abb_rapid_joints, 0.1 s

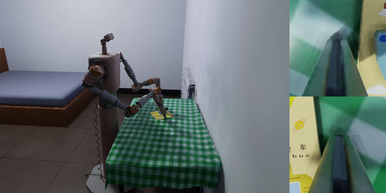R joints 145 -96 -143 -70 26 87 30, 517 -4 22, 41 14 -90, 37 -93 3, 0. L joints -117 -86 142 -99 -25 110 -86, 442 193 15, 1 -2 -100, 48 -88 2, 0. Camera 513 -1776 863, -10 93 -34, 99 10 0
T_ROB_R: MoveAbsJ [145.2,-96.0,-142.6,-69.7,25.5,86.8,30.5], vmax, fine, tool0;
T_ROB_R: g_MoveTo 0.0;
T_ROB_L: MoveAbsJ [-116.5,-85.8,141.9,-99.0,-24.9,109.8,-86.3], vmax, fine, tool0;
T_ROB_L: g_MoveTo 0.0;

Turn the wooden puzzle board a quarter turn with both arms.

T_ROB_R: MoveAbsJ [145.8,-95.9,-143.6,-69.3,26.3,86.7,31.1], vmax, fine, tool0;
T_ROB_L: MoveAbsJ [-116.4,-85.6,141.9,-98.8,-24.9,109.5,-86.2], vmax, fine, tool0;
